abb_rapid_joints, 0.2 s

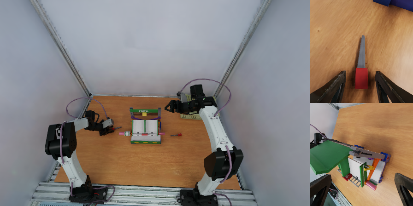R joints 7 102 105 -63 -39 7, 404 -149 281, 31 68 -67, 30 -73 -61, 92. L joints 12 117 68 -29 41 73, 402 275 16, 28 -61 -74, -91 -42 0, 44. Camera -51 -64 895, 63 2 -77, 3 -100 0
T_ROB_R: MoveAbsJ [7.1,101.5,105.2,-63.3,-39.3,6.6], vmax, fine, tool0;
T_ROB_R: g_MoveTo 91.5;
T_ROB_L: MoveAbsJ [11.8,117.0,67.6,-28.7,41.0,72.7], vmax, fine, tool0;
T_ROB_L: g_MoveTo 44.1;

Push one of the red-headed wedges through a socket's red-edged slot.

T_ROB_R: g_MoveTo 92.4;
T_ROB_L: MoveAbsJ [11.9,117.2,68.0,-29.4,40.7,73.2], vmax, fine, tool0;
T_ROB_L: g_MoveTo 44.2;
